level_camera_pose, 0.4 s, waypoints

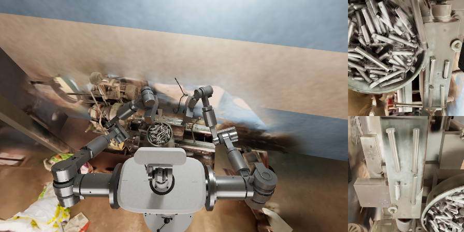R 82 1135 660, -22 97 4, -15 1 -99, 94. L -123 1092 622, 8 100 -1, 19 -1 98, 94. Camera 1414, 1 86 51, 100 -1 0
R520784415478597504485501401094 L469773406508600499519499598094

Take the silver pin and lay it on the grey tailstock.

done
